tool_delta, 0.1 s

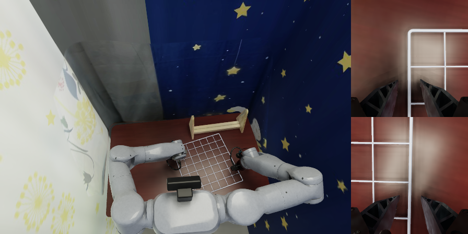R 380 1274 429, -4 99 12, 95 0 33, 29. L -12 1274 500, -7 97 22, 95 -1 33, 29. Camera 1286, -1 84 54, 100 1 0

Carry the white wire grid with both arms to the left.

R500500499500500500499 L500500500500500500499
